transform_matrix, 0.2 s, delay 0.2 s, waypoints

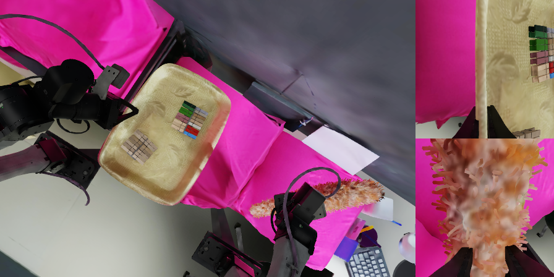R 248 -361 335, 14 -21 -97, -74 -67 4, 21. L 247 140 535, 37 -54 -76, 2 -81 59, 5. Camera 264 -54 1208, 3 1 -100, 53 -85 1
right matrix: 0.658 -0.740 0.140 0.248 -0.711 -0.672 -0.208 -0.361 0.248 0.037 -0.968 0.335; gripper: 0.021
left matrix: 0.930 0.021 0.366 0.247 0.231 -0.808 -0.541 0.140 0.285 0.588 -0.757 0.535; gripper: 0.005

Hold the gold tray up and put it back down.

right matrix: 0.580 -0.799 0.160 0.261 -0.766 -0.601 -0.228 -0.376 0.279 0.010 -0.960 0.229; gripper: 0.000
left matrix: 0.835 0.118 0.537 0.283 0.408 -0.787 -0.463 0.067 0.368 0.606 -0.706 0.463; gripper: 0.000
